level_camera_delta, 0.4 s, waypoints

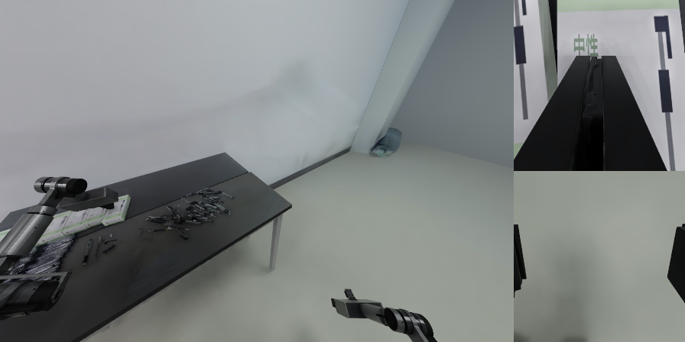R 389 879 200, -3 94 34, 100 3 0, 72. L -724 536 484, -24 85 47, 91 1 42, 0. Base. Camera 588, 0 57 82, 100 1 0

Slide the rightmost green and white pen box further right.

R500500500 L502505507501500500500 B500500501
